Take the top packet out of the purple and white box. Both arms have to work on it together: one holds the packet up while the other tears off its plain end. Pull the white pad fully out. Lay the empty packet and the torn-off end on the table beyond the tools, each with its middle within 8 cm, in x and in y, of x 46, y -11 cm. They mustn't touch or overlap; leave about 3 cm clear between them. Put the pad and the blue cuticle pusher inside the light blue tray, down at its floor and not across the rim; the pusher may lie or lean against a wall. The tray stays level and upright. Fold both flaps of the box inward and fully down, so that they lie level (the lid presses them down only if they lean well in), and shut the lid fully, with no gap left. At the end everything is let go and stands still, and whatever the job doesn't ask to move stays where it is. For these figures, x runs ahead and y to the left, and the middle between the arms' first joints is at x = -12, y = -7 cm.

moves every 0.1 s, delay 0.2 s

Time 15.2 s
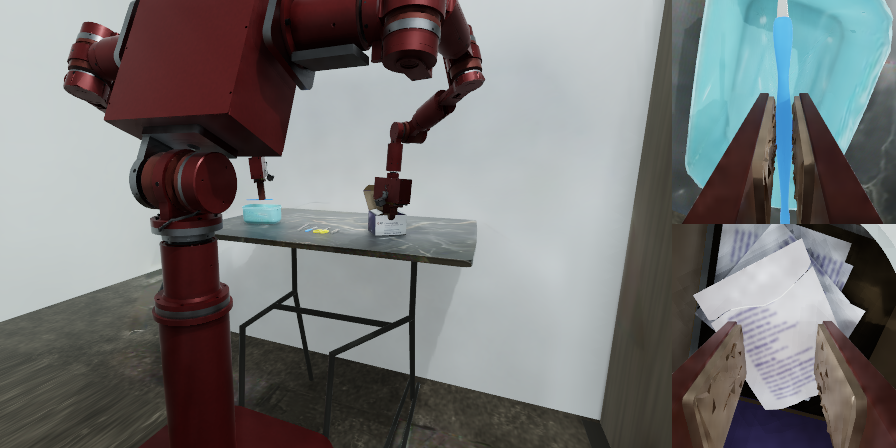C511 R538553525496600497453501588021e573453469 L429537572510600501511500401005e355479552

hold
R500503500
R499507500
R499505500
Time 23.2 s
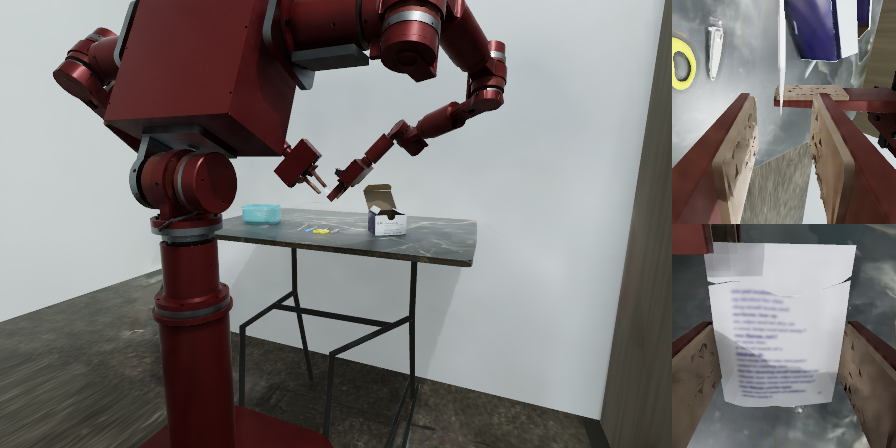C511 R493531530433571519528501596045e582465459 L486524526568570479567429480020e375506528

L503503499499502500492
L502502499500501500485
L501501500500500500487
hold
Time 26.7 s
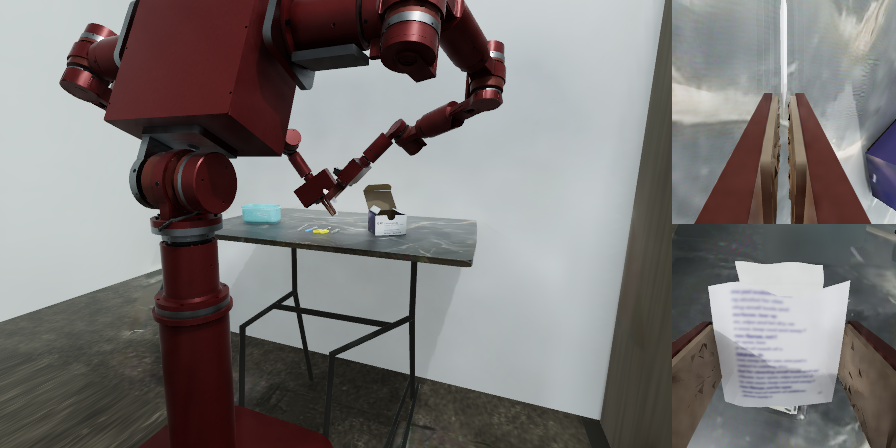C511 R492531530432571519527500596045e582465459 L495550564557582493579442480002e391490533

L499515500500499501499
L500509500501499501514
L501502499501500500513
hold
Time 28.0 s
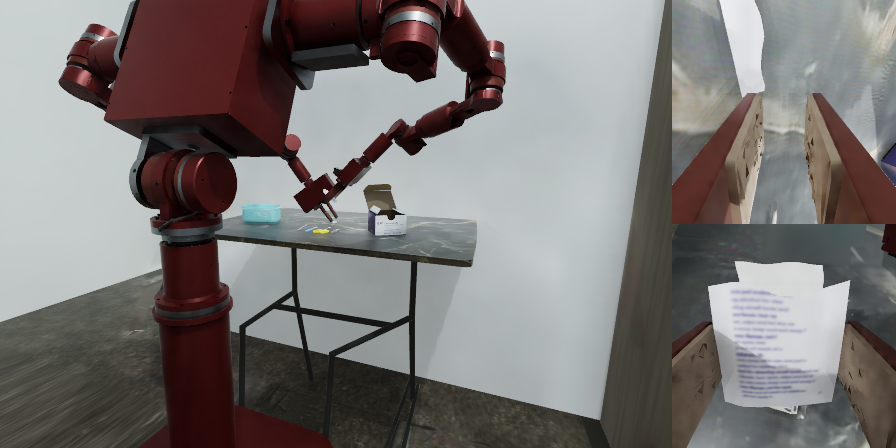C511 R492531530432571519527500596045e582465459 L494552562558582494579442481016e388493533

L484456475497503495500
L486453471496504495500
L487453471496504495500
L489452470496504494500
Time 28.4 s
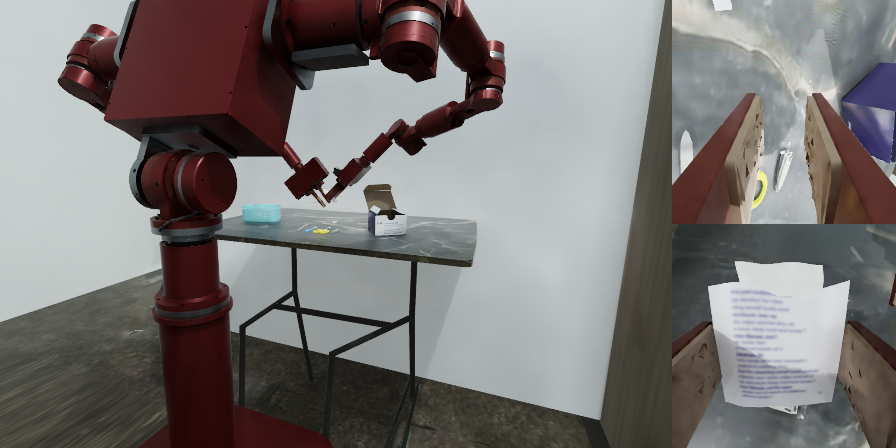C511 R492531530432571519527500596045e582465459 L487534551563577486574436480016e377495537

L494467471497504495500
L498482473497502497500
L505500475
L511514477e508515484
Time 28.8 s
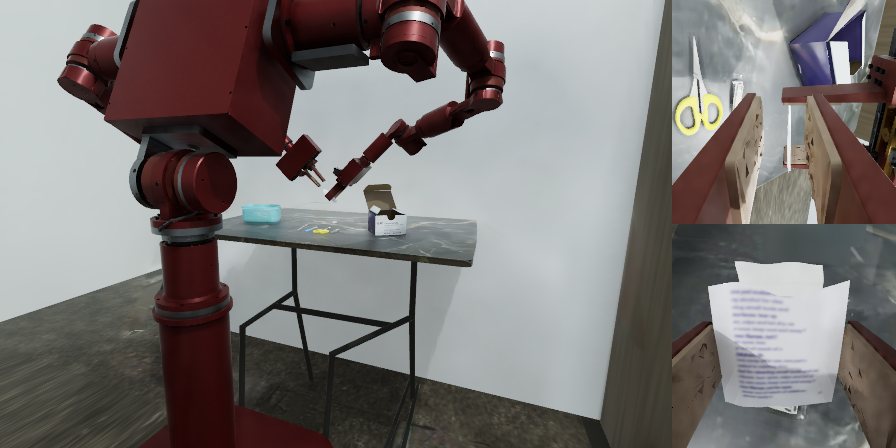C511 R492531530432571519527500596045e582465459 L485519538567571479569430480016e373497538

L510514485e508512486
L508510493
L504504498
hold
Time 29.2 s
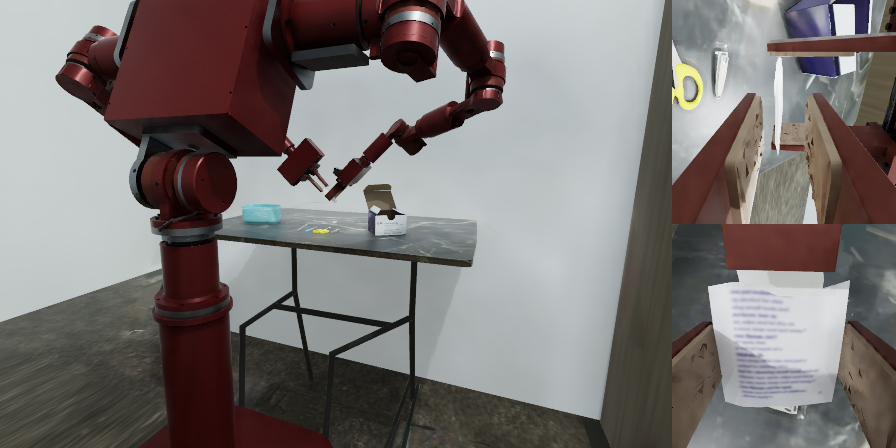C511 R492531530432571519527500596045e582465459 L488524532567571479569430481016e375500534

hold
hold
L500500498501501499500
L499500496
L499501498500500500485
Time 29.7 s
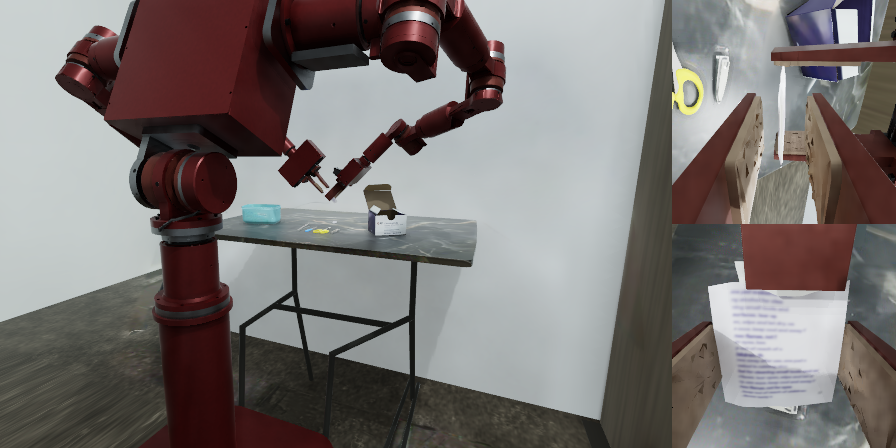C511 R492531530432571519527500596045e582465459 L488524532567571479568430480016e375500534

L499500500500500500485
L500499500
hold
hold
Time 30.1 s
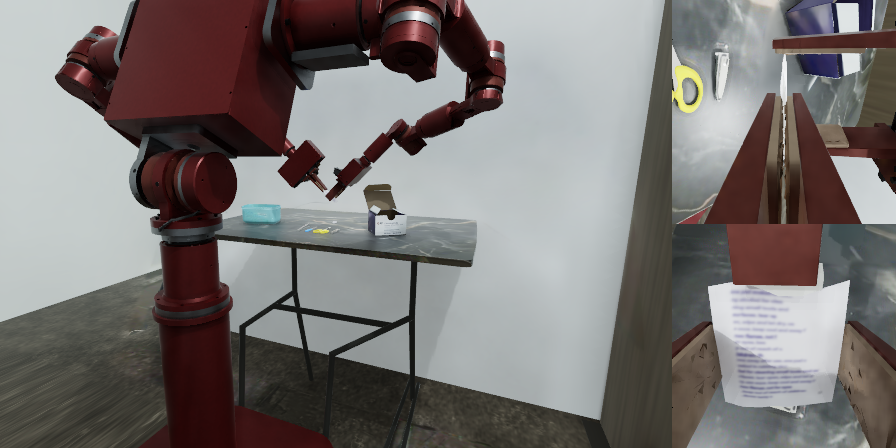C511 R492531530433571519527500596045e582465459 L488525531567571479568430480000e374501533

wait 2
L496496501
L492492503
L489488504
L486486505
L481488509500500501500
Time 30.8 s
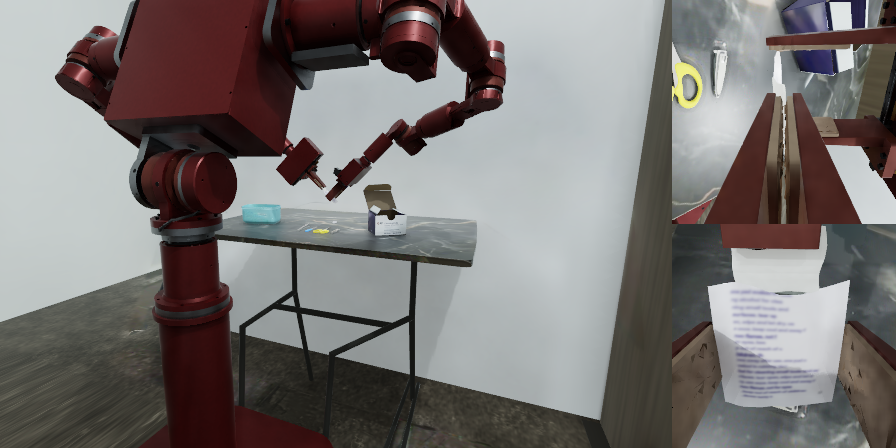C511 R492531530433571519527500596045e582465459 L485521531567571478567429479000e372500535

L477491513501501502500
L467501523503502506500
L458511532505503509500
R501501502500505500490 L454514536506504510500
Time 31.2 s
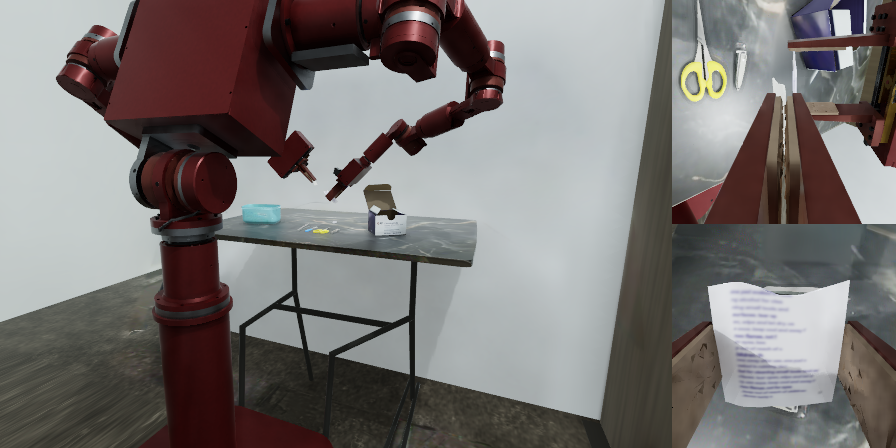C511 R492531530433571519527500596045e582464459 L475518537564574479570433476000e366498539

R503502504499511500490 L454514536506504510500
R507504509497523499490 L454514536506504510500e482493507
R511506513495534498490 L454514536506504510500e483494506
R509506511497528497490 L454514535505503510500
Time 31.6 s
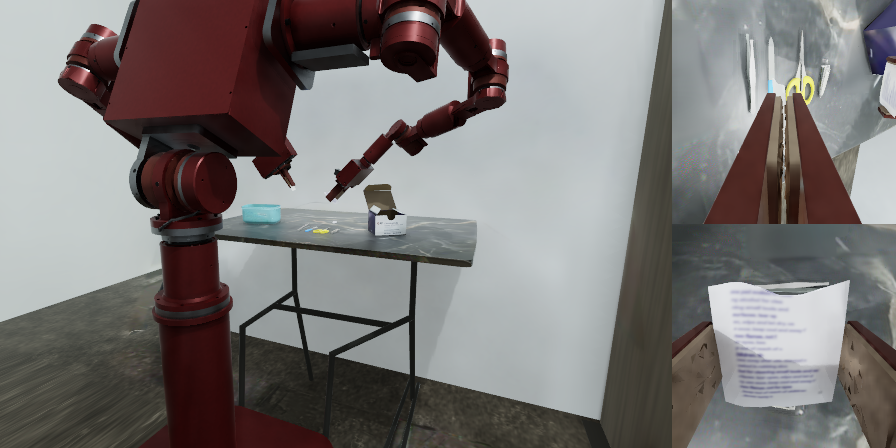C511 R494532533438572531548504588045e583460459 L455525553550585482577447465000e357493544

R507503509498525498490 L474508521503501505500
R506504505497521498490 L474508520503502505500
R506502508498521498490 L480507515502502505500
R504499508501513498490e493499505 L493502505
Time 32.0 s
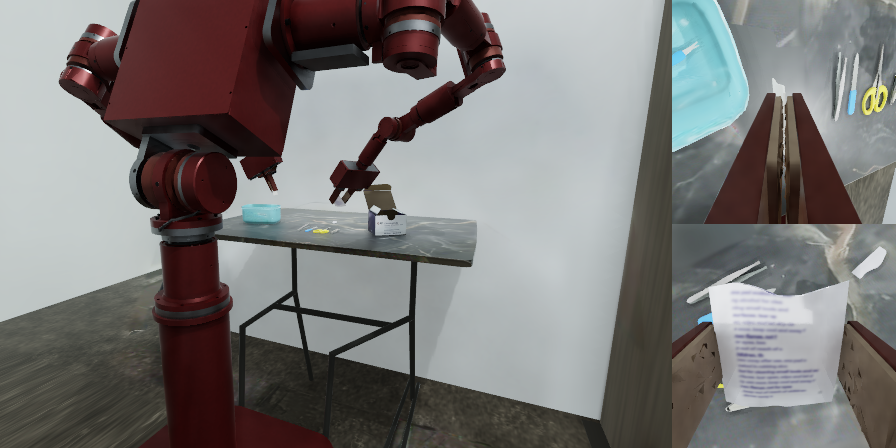C511 R498535536457577548580508559045e581448463 L440530564540590486580458458000e351491546

R505502508498520498490e491514506 L482505513502502504500
R506504507497524499490 L483505514503502504500
R506503510497530498490 L477507518503501505500
R512507513494545498490 L476508517503502505500
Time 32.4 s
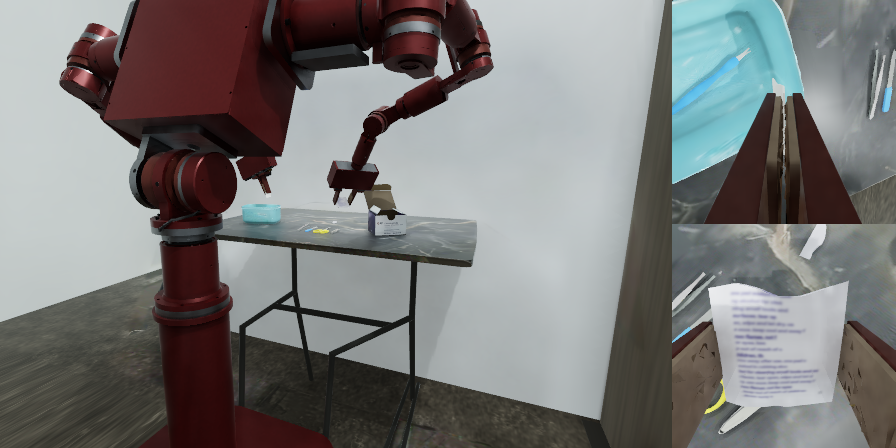C511 R501536540475579556595508532045e573448469 L432531570535593488582464456000e349489547

R510508513493547497490 L483505514502501503500
R510508512493545497490 L492502506
R509508512493543498490 L498500501
R508517514495531499490
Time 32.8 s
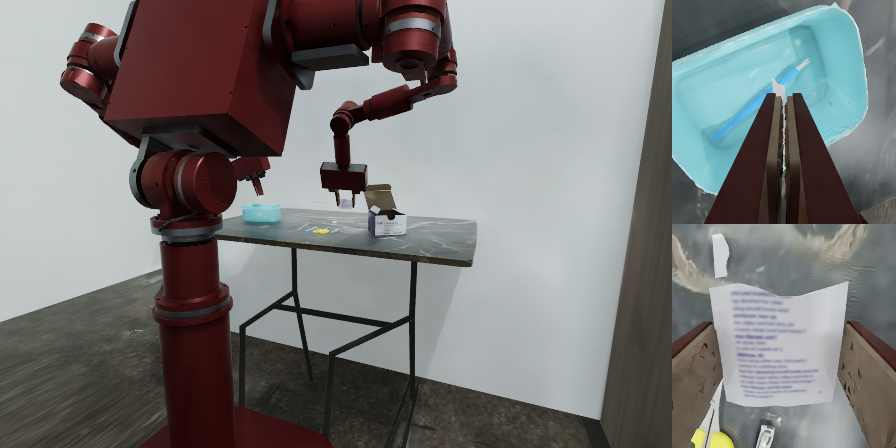C511 R507539545517584551592504462045e556455477 L426533575531595490582469452000e346487548

R507525516497520499490
R505522512498511500490
R503517508
R501509505
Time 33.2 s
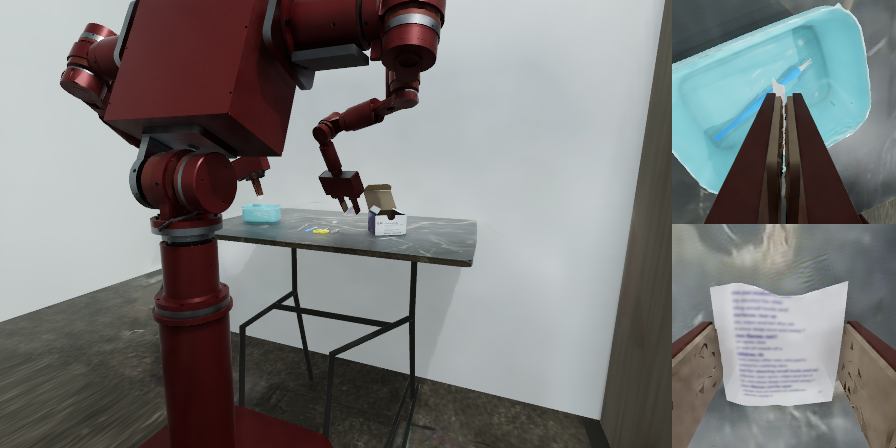C511 R511547552534586537573500432045e539461481 L426533575531595490582469452000e346487548

R500502501e499507498
Re500506499
hold
hold
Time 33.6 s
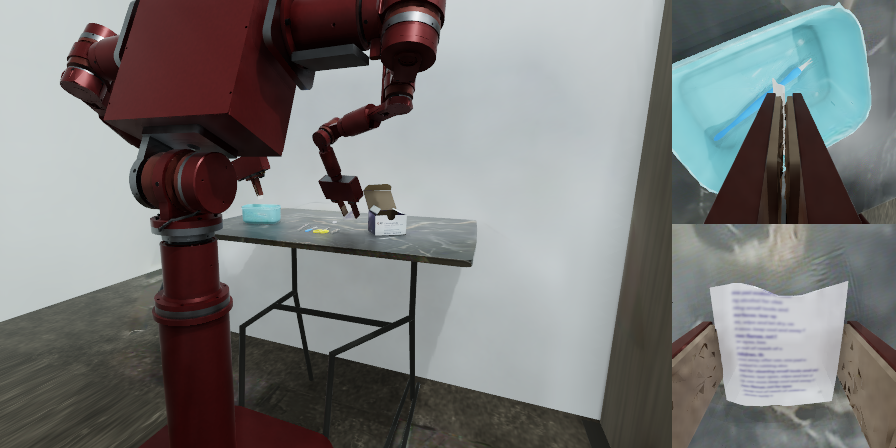C511 R510549553533587537573501432045e536464480 L426533575531595490582469452000e346487548

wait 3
R500506500 L498506501
R500511500 L497511501
R499512500 L496521501
R500512500 L496530502
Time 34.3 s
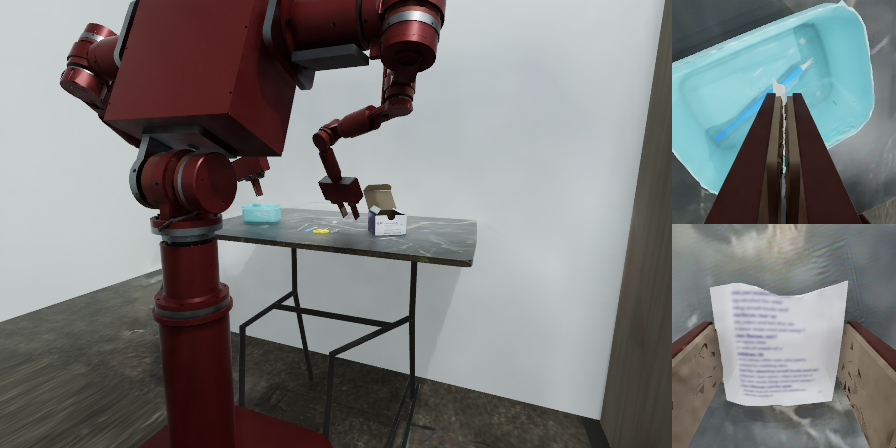C511 R511552553534587537573501431045e536466480 L426535575530595490582469452000e345489547

R500507499500500499514 L498531501
R500501499500500499513 L499529500
R499500500e500508497 L500521499
Re501509497 L500513499
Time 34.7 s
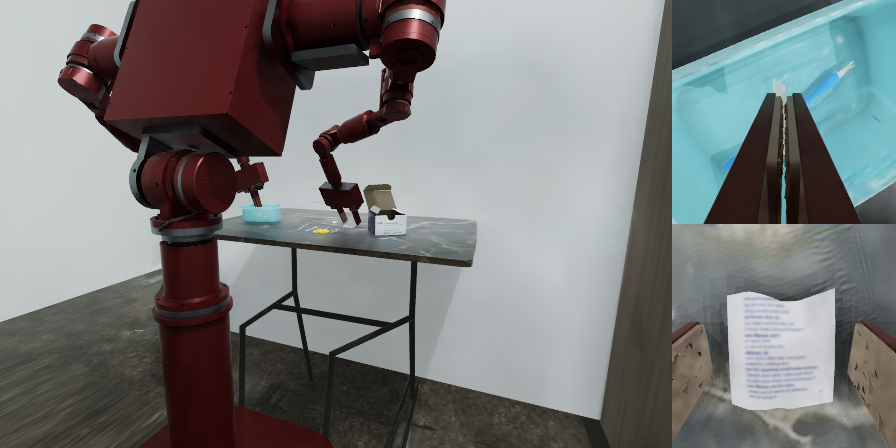C511 R510555553534586537573500432058e535468480 L424548576530595490582469453000e344492545

R497494497 L500506500500499501516
R495486494 L500501500500499501516
R497480485499491500500
R500476477498483500500
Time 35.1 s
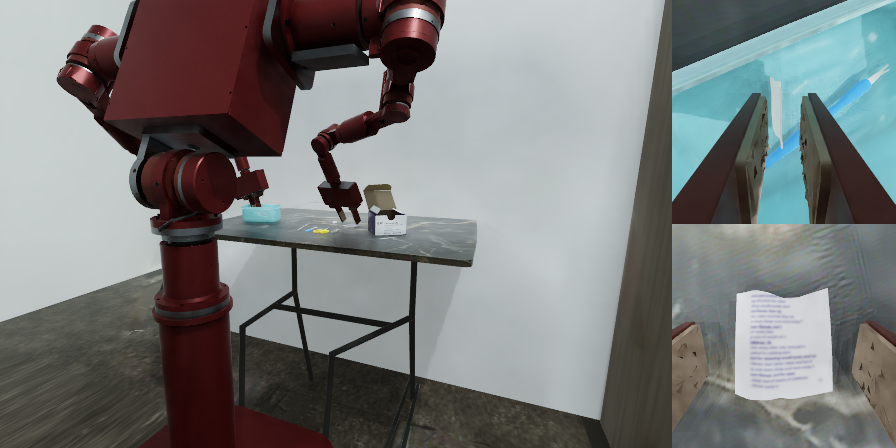C511 R509552551534586537573500432058e539467479 L424551576530595491583469453016e344494544

R509478472498476500500 L500493500
R512480468498469501500e566486481 L500485500
R514480466497467501500e564483476 L502470499
R514480466497467501500 L503457498500499499500
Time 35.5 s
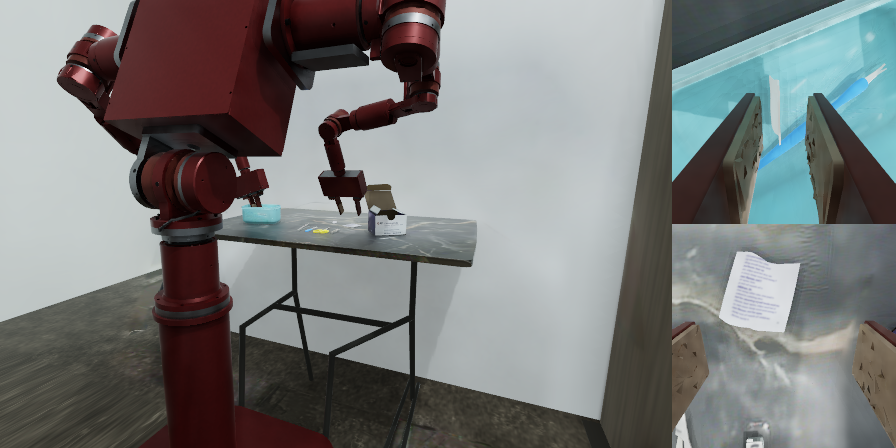C511 R510543538518589543593498464058e557461475 L424549576529595491583470453016e345492544

R514480469498468501500 L515461490499497496500
R515479470498469501500 L527470481499494494500
R524483481497480501500 L536480473499492493500e516513492
R534488492496490501500 L543487468498491491500e520519487
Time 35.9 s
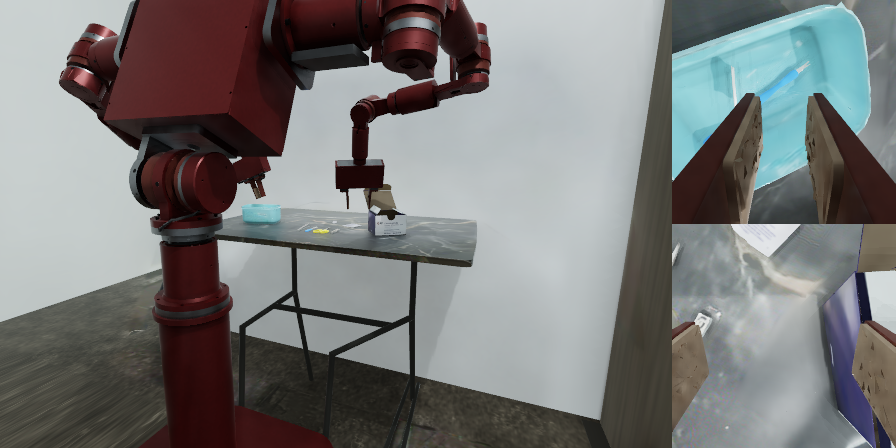C511 R515536522495591540599498516058e580452463 L431532572535593491584465459016e347491546

R540493504495499500507 L546489466498490490494
R546497514495508499507 L546488466498490490494
R533499513497507499500 L545488466498490491500
R520499509498504499500 L545489466498490491500
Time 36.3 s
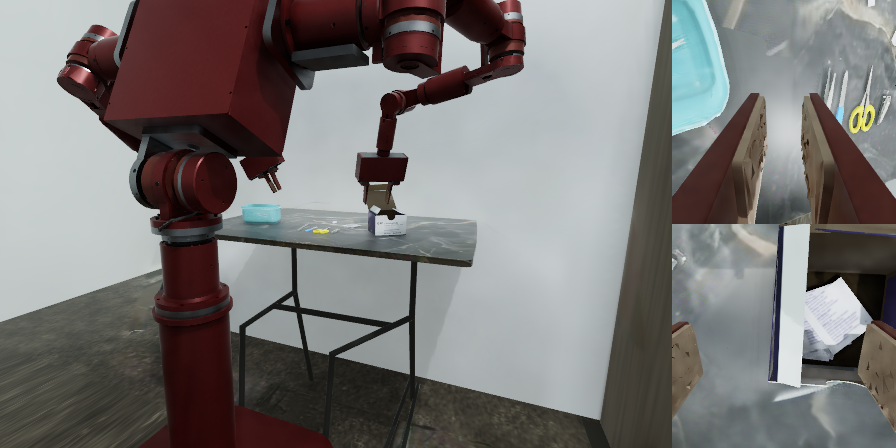C511 R532533521493595532598501519064e590447455 L450527558549587495583452474012e355497541

R510498506 L545489466498490490500
R502498503 L546488465498490490500
R500498503 L546488466498490490500e533517472
R501498503 L545488465498490490500e534516469
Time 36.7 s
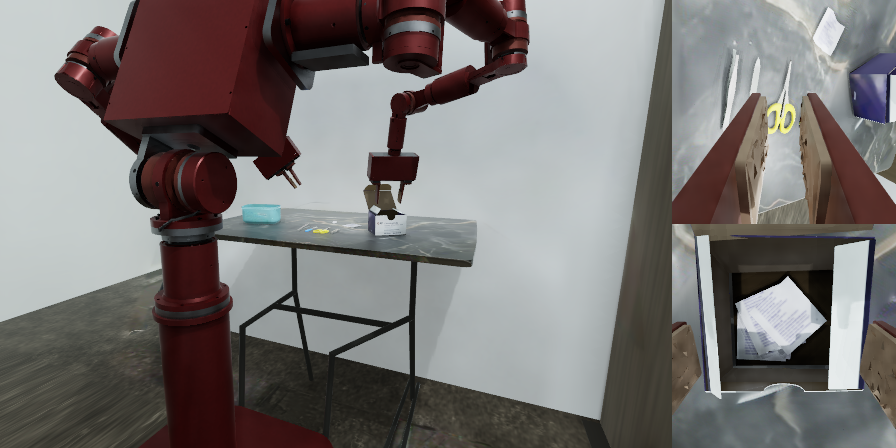C511 R537533523495595529599500515064e591447454 L470521543561579502579439490012e366504533

R500499503 L545489465498490491495
R500499503 L545488466498490491495
R501499501 L546490467498490491500
R501499501 L546493467498490491500
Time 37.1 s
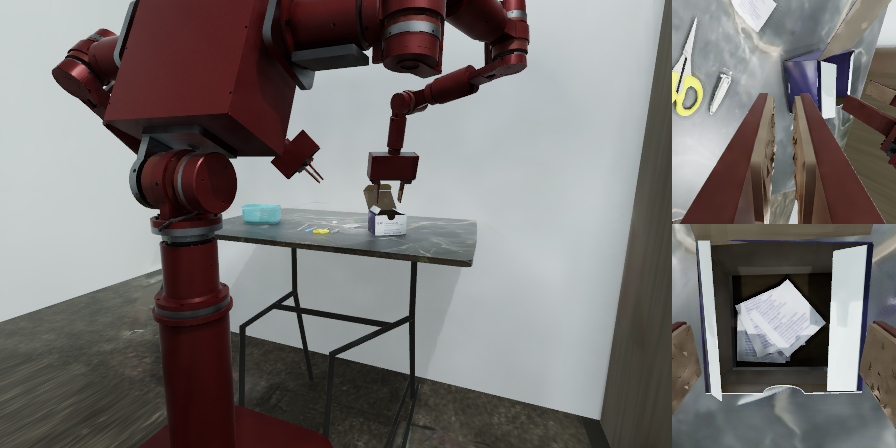C511 R537533524495595530599500515064e591447454 L490516529571569510569428504005e380509521

L541506477499493493496e519498485
L536519487500496496500e511496496
L523519497
L512515499
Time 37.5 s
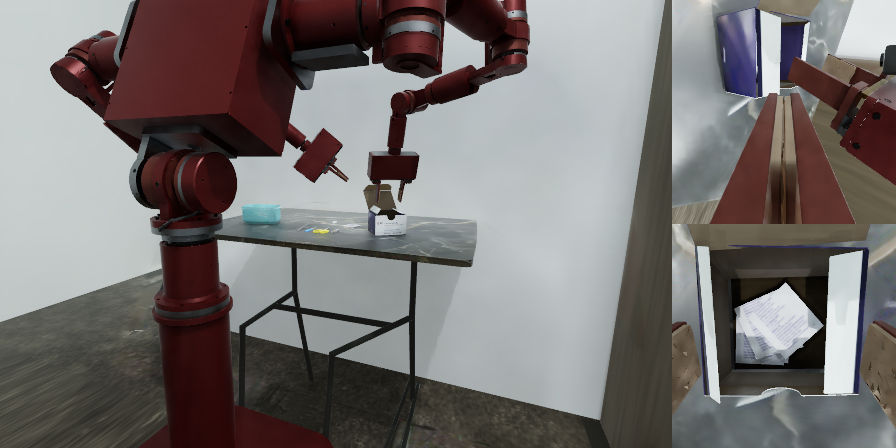C511 R538533524495595530599500515064e591447454 L508519519576562518561422513000e389509512

L505508500e499497506
L501502500e498497508
hold
hold
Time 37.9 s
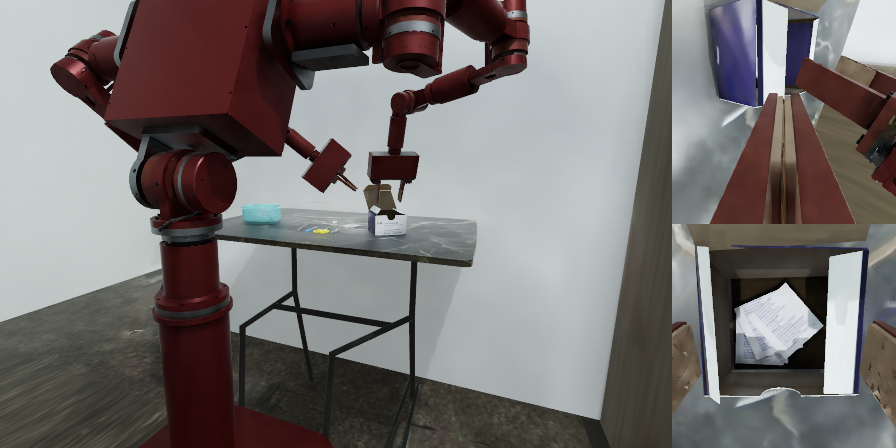C511 R538533524495595530599500515064e591447454 L511523518577562518560421513000e391509512

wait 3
R499504501496500500500
R497507502492500499500
R496511503489500498505
R496514504488500498505 Le497492515
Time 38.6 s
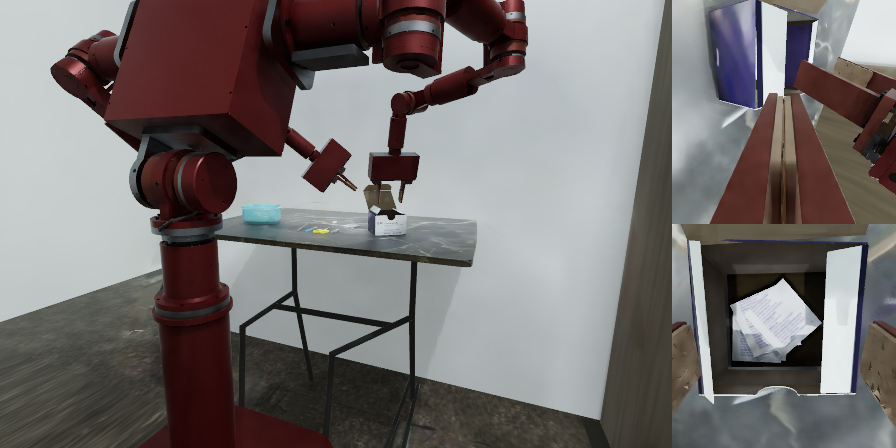C511 R538534524496597525599500515064e588448456 L511523518577562518560421513000e391508513

R499514503493500499500 Le497490519
R501513501 L500499502
R501511500500500500492
R500510500500500500492
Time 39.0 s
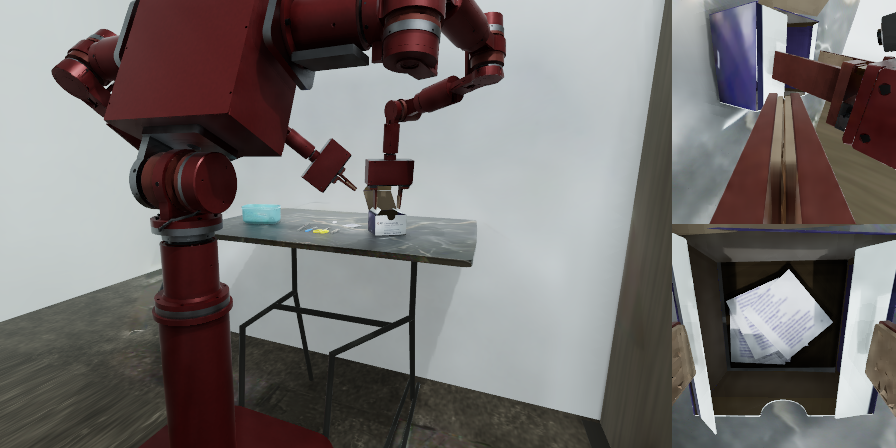C511 R537540526498599514599500516069e582451462 L511523519577562518560421513000e390506517

R500506500 Le498492514
Le498493512
R502493501
R505484502501500501500
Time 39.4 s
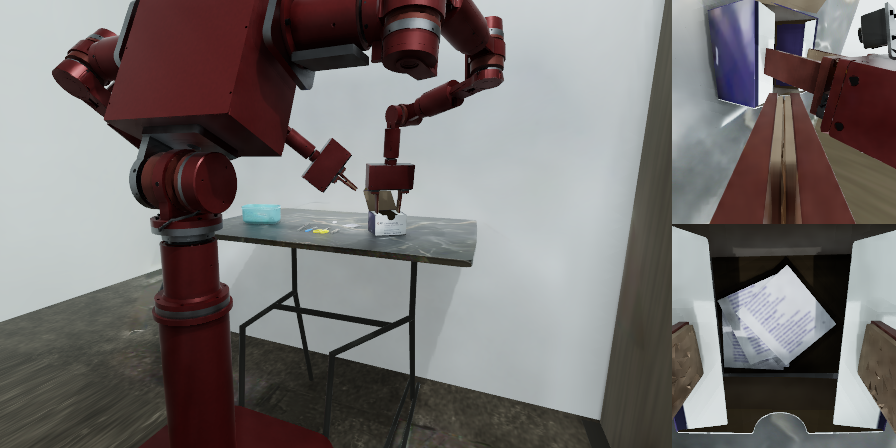C511 R537542526498599514599500516062e583452461 L511523518577562518560421513000e390505518

R510484506505499508486
R515488510509497514486 Le498491513
R518493512512497519479 Le498490514
R519497513513497521482
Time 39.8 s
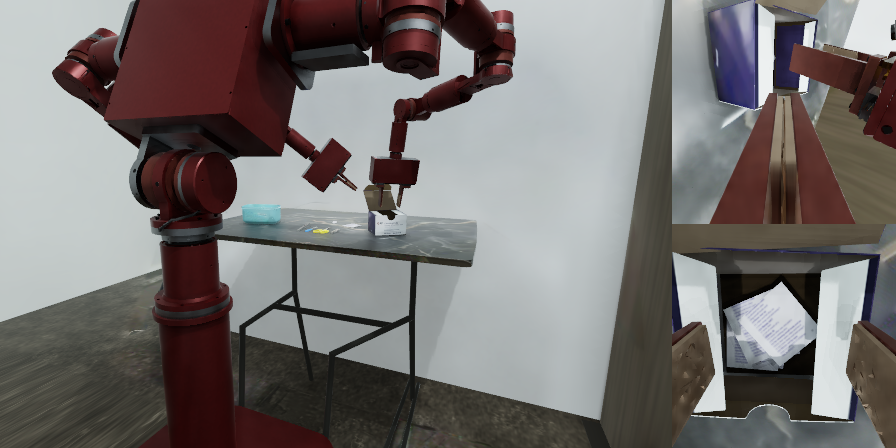C511 R541536529487597521598509519050e589454455 L511523518577562518560421513000e390504519

R520498512513497522478 L505505501
R519498513513497522481 L509509502
R516500520514495524485 L518517505e508490504
R513501527516493527489 L527523505e514488502
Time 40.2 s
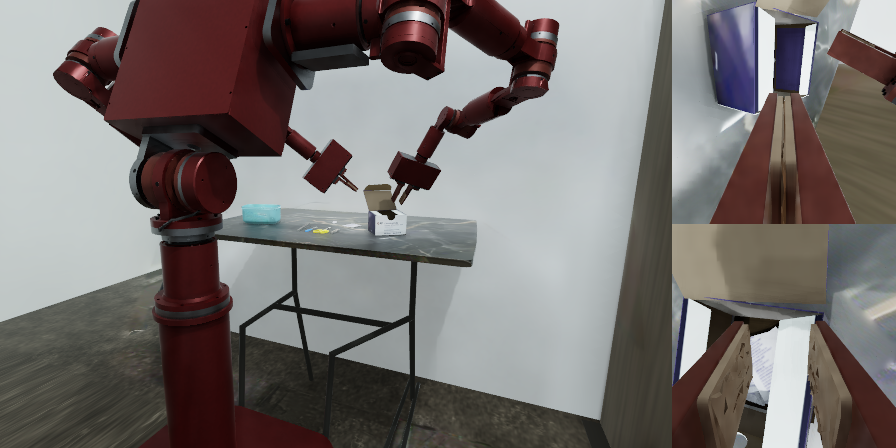C511 R548534535454581537588535532017e595465443 L513524519577562518560421513000e391502521

R502505534513493524494 L527524506500500499500
R493506536509493517500 L525524505
R489503524506495511500 L513513503
R480505517503498507500 L505510502e504492506
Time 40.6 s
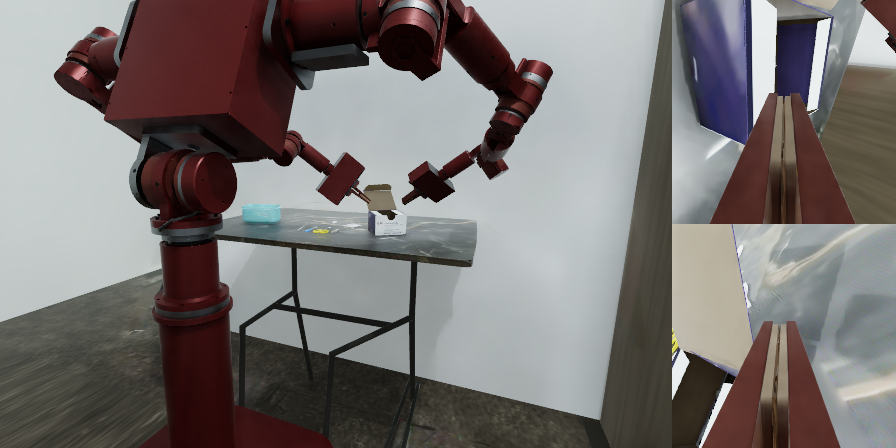C511 R552536549428553544569552551000e584478449 L525535522577561518560421513000e396499519

R476510518502498504500 L506515503e504492505
R478509515e470494525 L504511504
R483507511 L501507502
R493505505 L500503502
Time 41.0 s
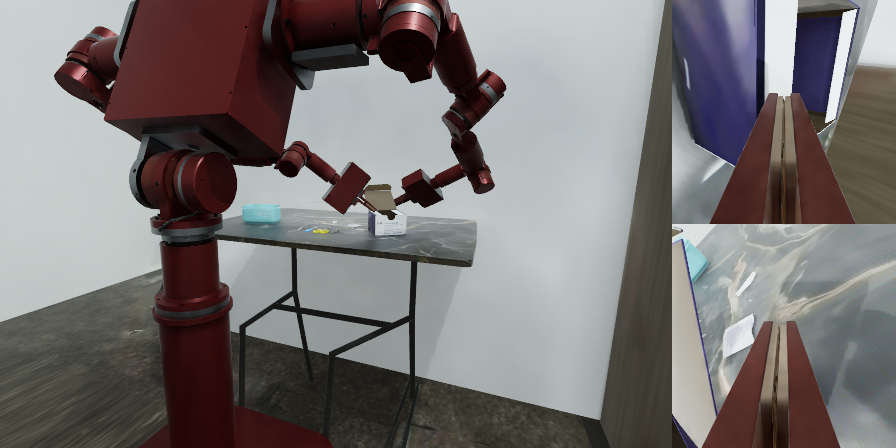C511 R543539556424546545564554554000e568477465 L527540522577561518560421513000e399498518

R499503501 L499500502
L499500502
L499500502
L499501502
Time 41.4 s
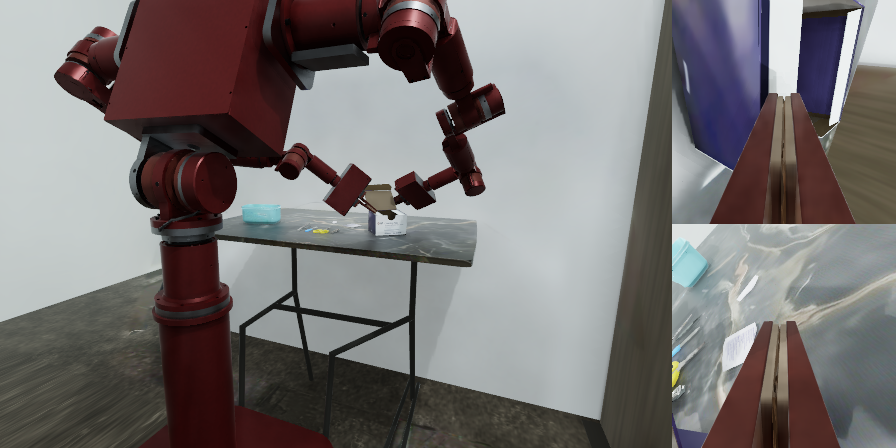C511 R541541557423546544564554554000e565478468 L527540522578561517559420512000e399498518

L500501502
hold
Re501497496
Re501497496
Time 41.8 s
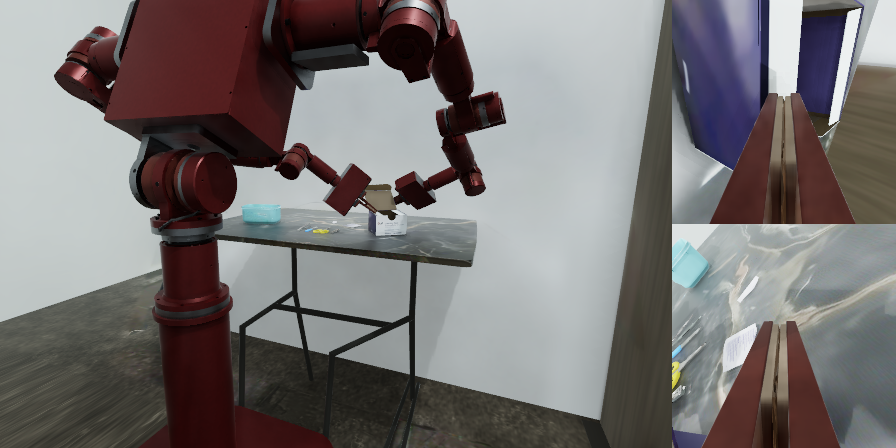C511 R541541557423546544564555554000e565478468 L527540521578561517559420512000e399498518

Re501498495
Re502498495
Re502497495
Re502497495
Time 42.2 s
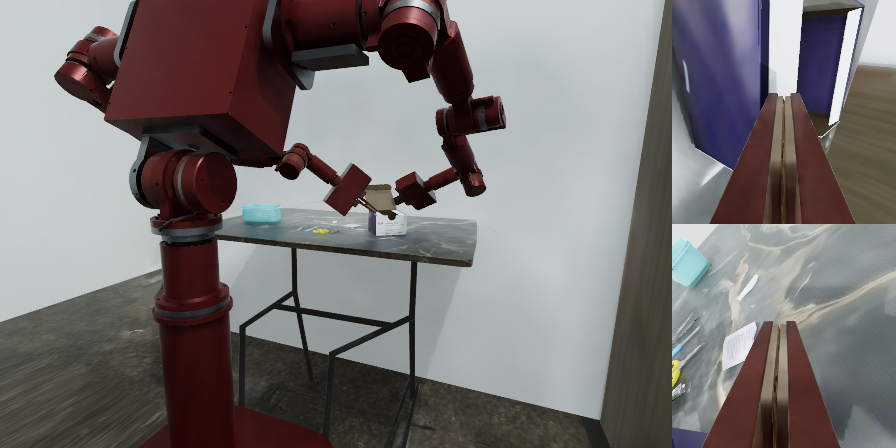C511 R542541557423546544564555554000e565478468 L527540521578561517559420513000e399498518

Re502498494
Re502498494
Re502497494
Re502497494
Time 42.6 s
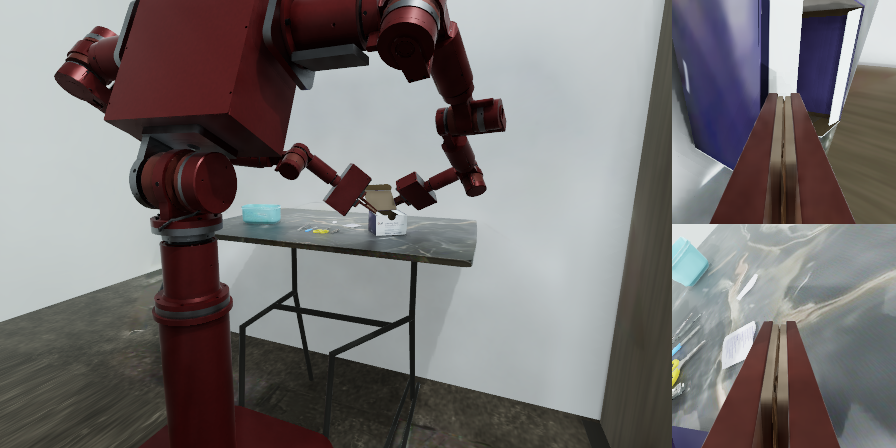C511 R542541557423546544564555554000e565478469 L527540521578561517559420513000e399498518

Re502498494
Re502498493
Re502498493
Re502498493
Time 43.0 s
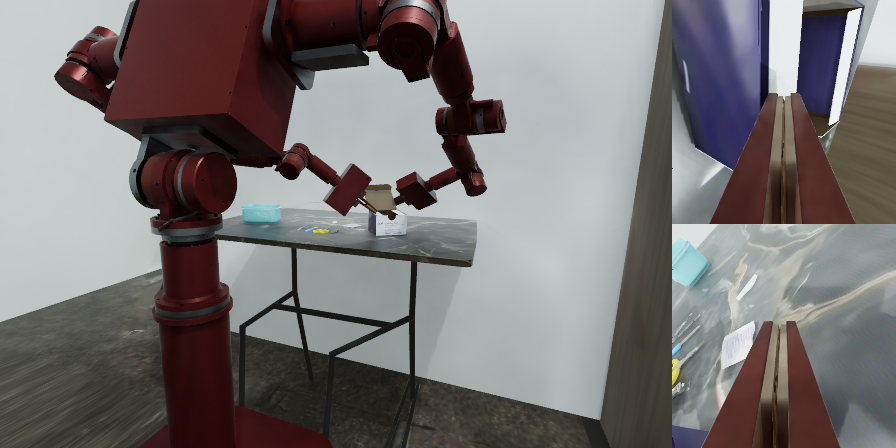C511 R542541557423546544564555554000e565478469 L527540521578561517559420513000e399498518

Re502498493
R500493499
R500487498
R502482496
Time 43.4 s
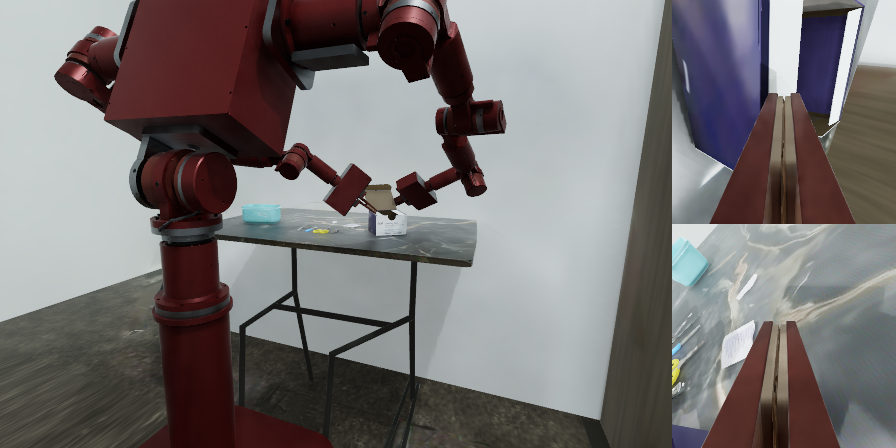C511 R541540557422546543563555555000e566473470 L527540521578561517559420513000e399498518

R503478495 Le501493507
R502477487 Le501492509
R503475480
R505478477
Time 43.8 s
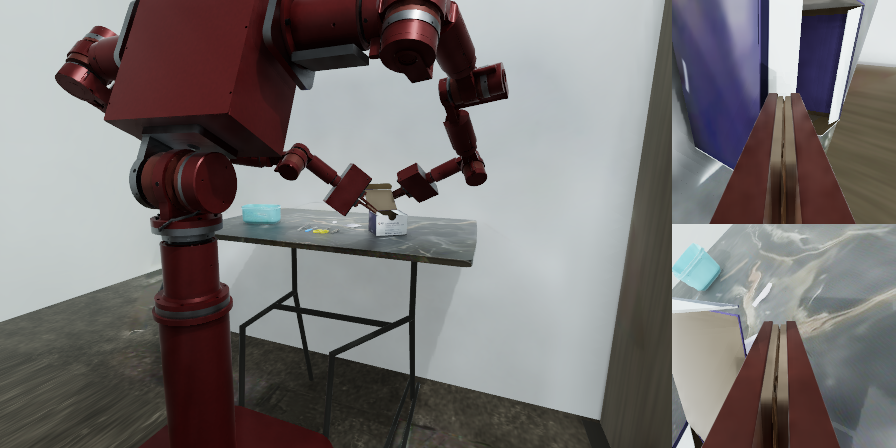C511 R542532553423546543563554555000e568455473 L528540521578560517559420513000e399497519

R505484473
R504491474
R504497477e501483497 Le501492508
R503503478e501491498 L495494499500500500514e497493512
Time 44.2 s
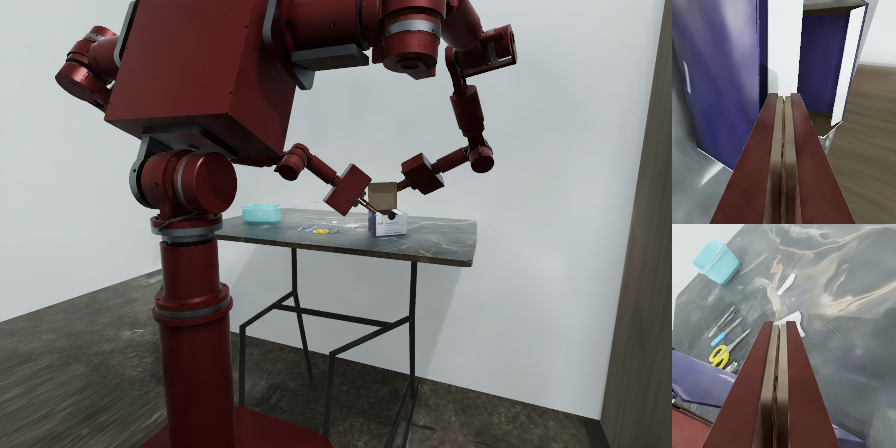C511 R544525542423546544563554555000e571440473 L527540521578561517559420513000e399496521

R502507478 L489489500500500500506
R502511480 L484484498499500500507
R502514483 L481479497500500500511
R502517486 L481478497500500500518
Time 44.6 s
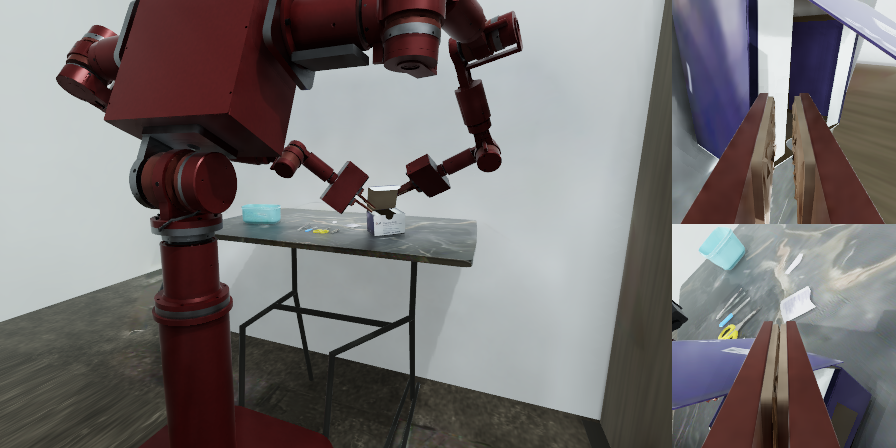C511 R546528532423546544564554555000e572437471 L523536520578561517559421513014e396495524

R501519488 L480480498500500500515
R500518492 L484484498500500500511
R499515496 L488488498499500500509
R499512498 L493494499
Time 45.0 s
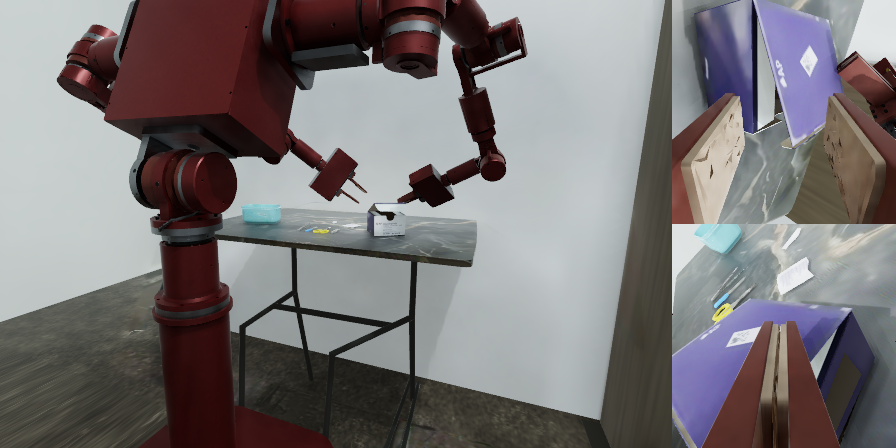C511 R546535527423546544564554555000e574441471 L516528519578561517559421512035e392494529

R499510499 L498499499
R499505500
R499502500 Le502494504
R500495499499500500514 Le502493505
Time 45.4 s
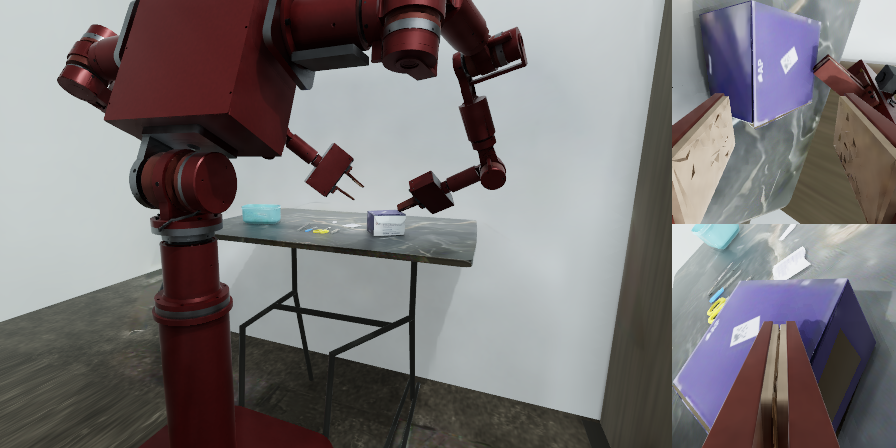C511 R546539527422545544563555555000e574445470 L514526519578561517559421513040e390493531

R501488499499500500506
R505482498500500499507
R509478495500500500511
R511477494500500500518
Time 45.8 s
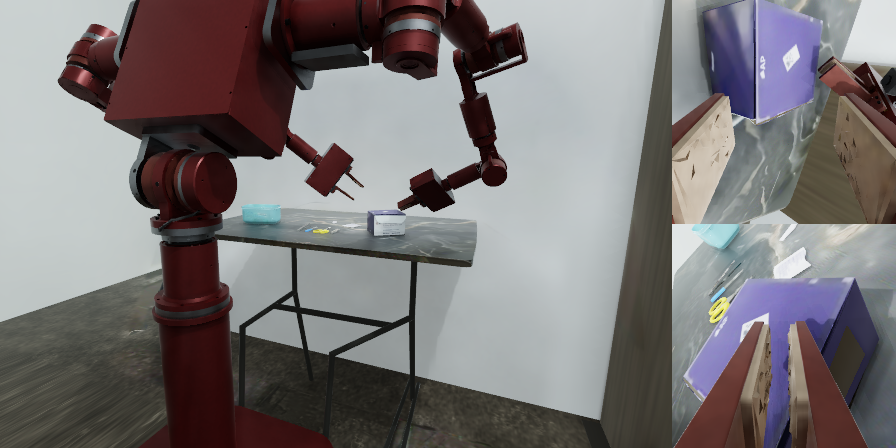C511 R548535526423547544564555554013e575441470 L513526520578561517559421513040e390492532

R510479494500500500515
R508483496500500500512
R507486496500499500509
R503492498
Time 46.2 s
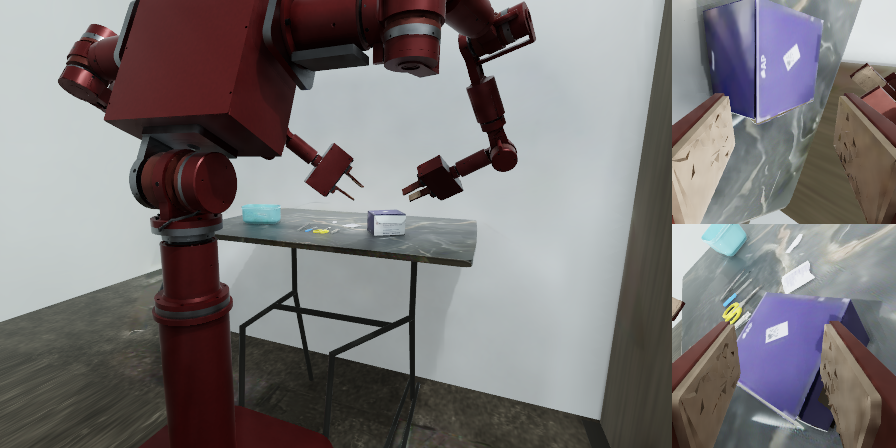C511 R552527523423547544564554554038e577434468 L513526519578561517559421513040e390492532

hold
hold
hold
hold
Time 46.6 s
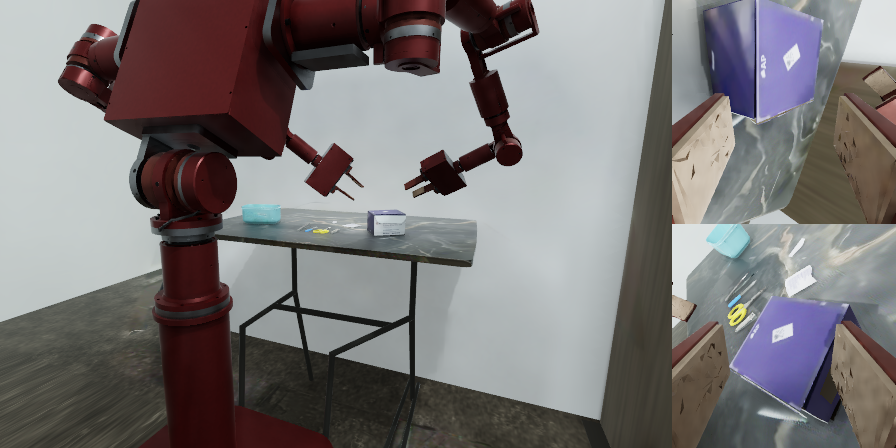C511 R553525523423547543564554555040e577432467 L513526519578561517559421513040e390492532

hold
hold
hold
hold
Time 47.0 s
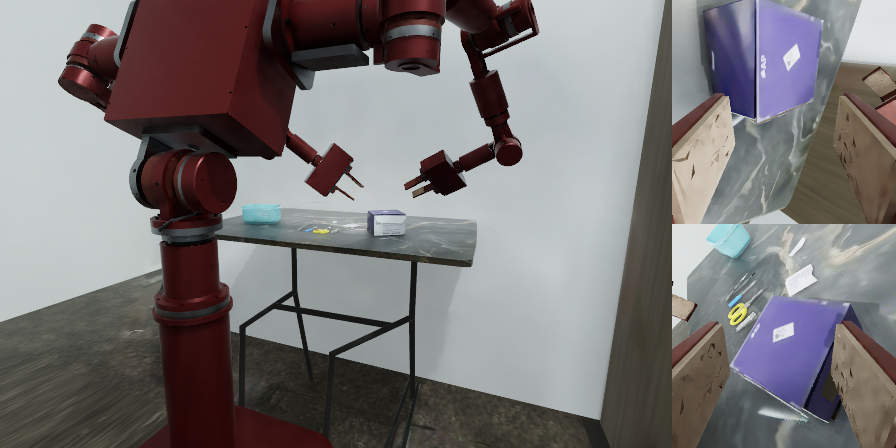C511 R553525523423547543564554555040e577432467 L513526519578561517559421513040e390492532

hold
hold
hold
hold
